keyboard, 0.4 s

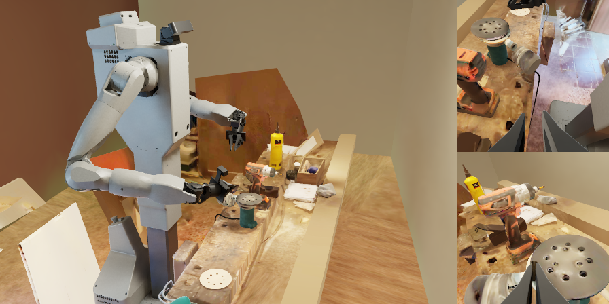R 17 748 1612, 74 17 66, 62 22 -75, 4. L 23 696 1961, -18 49 -85, -98 -6 18, 16. Camera 944, 0 34 94, 100 0 0

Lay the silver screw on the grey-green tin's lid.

R> a7 r21 w28 k1 q11 l5 x3 L> a9 r8 s44 k12 q3 j9 z2
